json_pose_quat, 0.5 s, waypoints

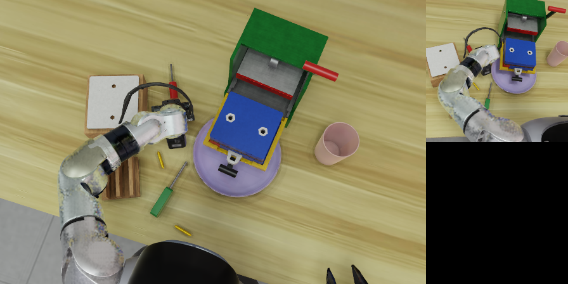R 126 -242 162, 82 40 -42, -44 90 0, 39. L 362 168 40, 43 20 -88, 43 -90 1, 38. Camera 73 -18 978, 25 8 -97, 31 -95 0
{"right": {"position": [0.126, -0.242, 0.162], "rotation": [0.526, -0.189, 0.820, 0.121], "gripper": 0.039}, "left": {"position": [0.362, 0.168, 0.040], "rotation": [0.050, -0.946, -0.214, -0.239], "gripper": 0.038}}

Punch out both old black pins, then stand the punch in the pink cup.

{"right": {"position": [0.126, -0.242, 0.161], "gripper": 0.040}, "left": {"position": [0.376, 0.175, 0.013], "rotation": [0.050, -0.946, -0.213, -0.239]}}
